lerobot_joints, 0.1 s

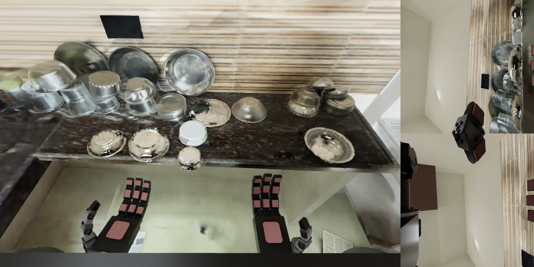R joints 87 -84 -138 -57 58 -61 140, 328 -287 62, 53 -75 40, 65 66 38, 110, tips -34 85 168, 48 203 221, 45 230 197, 44 249 165. L joints 118 88 99 92 -43 2 45, 376 318 50, 72 68 13, -69 72 1, 117, tips -33 -91 164, 57 -218 211, 52 -243 185, 48 -261 153. Torso joints 76. Base. Camera 110 1 685, 66 1 -75, 0 -100 -1
{"right_j1.pos": 87.1, "right_j2.pos": -84.0, "right_j3.pos": -137.8, "right_j4.pos": -57.3, "right_j5.pos": 57.9, "right_j6.pos": -61.0, "right_j7.pos": 139.8, "right_grip.pos": 94, "right_thumb_x.pos": -34.1, "right_thumb_y.pos": 85.1, "right_thumb_z.pos": 168.2, "right_index_x.pos": 48.0, "right_index_y.pos": 203.1, "right_index_z.pos": 221.3, "right_middle_x.pos": 44.5, "right_middle_y.pos": 230.4, "right_middle_z.pos": 197.1, "right_ring_x.pos": 43.6, "right_ring_y.pos": 248.9, "right_ring_z.pos": 165.0, "left_j1.pos": 117.5, "left_j2.pos": 88.1, "left_j3.pos": 98.6, "left_j4.pos": 92.3, "left_j5.pos": -43.4, "left_j6.pos": 1.5, "left_j7.pos": 45.4, "left_grip.pos": 96, "left_thumb_x.pos": -33.3, "left_thumb_y.pos": -91.3, "left_thumb_z.pos": 164.1, "left_index_x.pos": 56.9, "left_index_y.pos": -217.9, "left_index_z.pos": 211.3, "left_middle_x.pos": 51.8, "left_middle_y.pos": -242.5, "left_middle_z.pos": 184.5, "left_ring_x.pos": 48.3, "left_ring_y.pos": -260.7, "left_ring_z.pos": 152.6, "t1.pos": 76.1, "forward.pos": 0.0, "left.pos": 0.0, "turn_left.pos": 0.0}

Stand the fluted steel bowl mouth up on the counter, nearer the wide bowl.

{"right_j1.pos": 87.1, "right_j2.pos": -84.0, "right_j3.pos": -137.8, "right_j4.pos": -57.3, "right_j5.pos": 57.9, "right_j6.pos": -61.0, "right_j7.pos": 139.8, "right_grip.pos": 94, "right_thumb_x.pos": -34.5, "right_thumb_y.pos": 84.8, "right_thumb_z.pos": 168.3, "right_index_x.pos": 48.5, "right_index_y.pos": 203.2, "right_index_z.pos": 221.3, "right_middle_x.pos": 44.4, "right_middle_y.pos": 230.4, "right_middle_z.pos": 197.0, "right_ring_x.pos": 43.5, "right_ring_y.pos": 248.9, "right_ring_z.pos": 165.0, "left_j1.pos": 117.5, "left_j2.pos": 88.1, "left_j3.pos": 98.6, "left_j4.pos": 92.3, "left_j5.pos": -43.4, "left_j6.pos": 1.6, "left_j7.pos": 45.4, "left_grip.pos": 96, "left_thumb_x.pos": -33.3, "left_thumb_y.pos": -91.3, "left_thumb_z.pos": 164.2, "left_index_x.pos": 57.5, "left_index_y.pos": -217.8, "left_index_z.pos": 211.2, "left_middle_x.pos": 51.9, "left_middle_y.pos": -242.3, "left_middle_z.pos": 184.3, "left_ring_x.pos": 49.1, "left_ring_y.pos": -260.9, "left_ring_z.pos": 152.5, "t1.pos": 76.1, "forward.pos": 0.6, "left.pos": 10.0, "turn_left.pos": 0.0}
